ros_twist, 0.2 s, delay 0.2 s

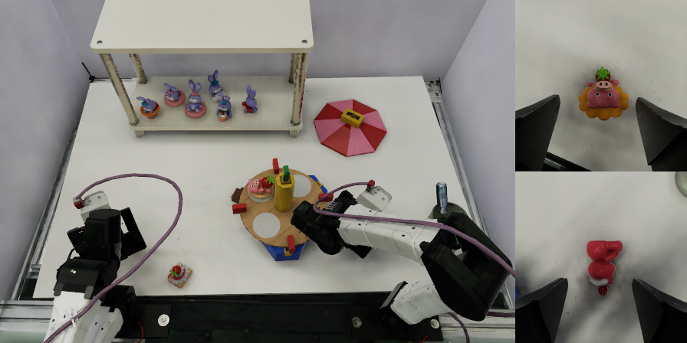R 213 -235 55, 56 -58 -59, -72 -70 0, 69. L 162 343 68, 66 32 -69, 44 -90 0, 82. Camera -178 -6 942, 53 1 -85, 1 -100 -1

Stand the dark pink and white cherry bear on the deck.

right_twist: {linear: {x: -0.012, y: -0.045, z: -0.041}, angular: {x: -0.07, y: 0.08, z: -0.07}}
right_gripper: {position: 0.070}
left_twist: {linear: {x: -0.005, y: -0.002, z: -0.006}, angular: {x: 0.01, y: 0.01, z: -0.01}}
left_gripper: {position: 0.083}
